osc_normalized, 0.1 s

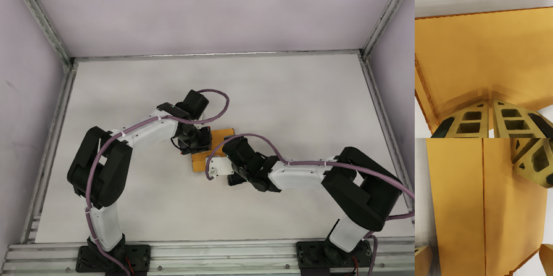R 290 -31 41, 61 31 -73, 75 6 65, 89. L 313 46 53, 8 -35 -93, 4 -94 35, 0. Camera -141 21 943, 49 2 -87, -1 -100 -3

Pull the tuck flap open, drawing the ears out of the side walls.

[0.007, -0.001, -0.001, 0.000, 0.000, 0.000, -0.88, 0.004, -0.001, 0.000, -0.008, -0.008, 0.003, 1.00]
